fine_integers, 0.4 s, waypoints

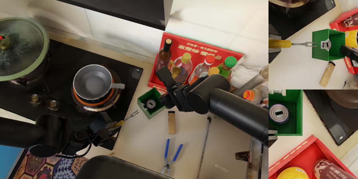R 469 0 68, 23 32 -92, 81 -58 0, 4. L 279 157 61, 58 -41 -71, -58 -81 0, 17. Camera 148 22 886, 36 13 -93, 34 -94 0
46864,18,6790,-25895,-13287,-5255,409,27950,15653,6095,25774,-8256,10719,1703

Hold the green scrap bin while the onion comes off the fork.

46860,-18,6802,-25936,-13326,-5189,0,28019,15589,6089,25766,-8052,10755,55
